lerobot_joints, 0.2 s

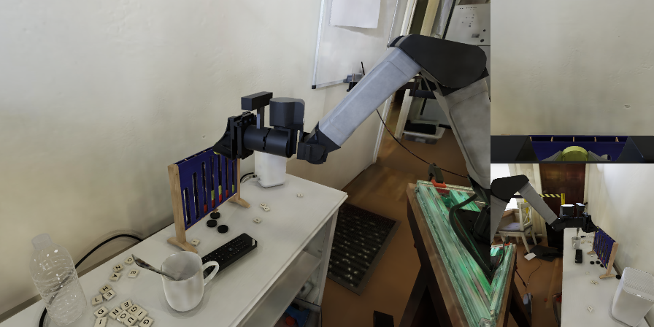R joints 6 124 70 53 18 0, 597 6 267, 98 -22 -1, -22 -98 0, 29. Camera 318 567 504, 32 -85 -41, -94 -35 0
{"j1.pos": 5.6, "j2.pos": 123.6, "j3.pos": 70.1, "j4.pos": 53.0, "j5.pos": 18.0, "j6.pos": 0.2, "grip.pos": 39}

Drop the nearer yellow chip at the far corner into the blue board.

{"j1.pos": 5.6, "j2.pos": 124.6, "j3.pos": 73.0, "j4.pos": 51.0, "j5.pos": 18.1, "j6.pos": 0.2, "grip.pos": 29}
